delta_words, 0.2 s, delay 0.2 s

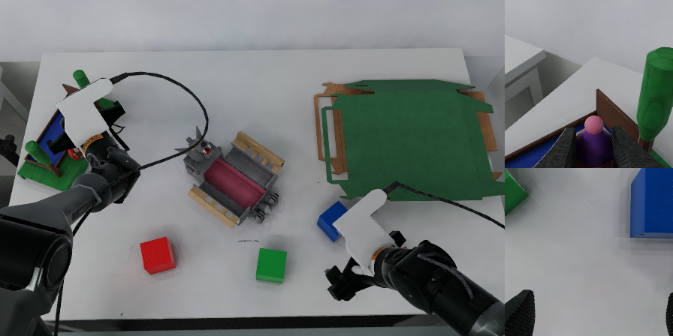R 152 761 175, -24 93 29, 77 0 64, 75. L -346 727 458, -56 32 76, 80 0 60, 23. Camera 850, -1 91 42, 100 1 0

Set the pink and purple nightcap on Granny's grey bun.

R right 0 tipaway 0 open 1 L down 12 ccw 1 close 23
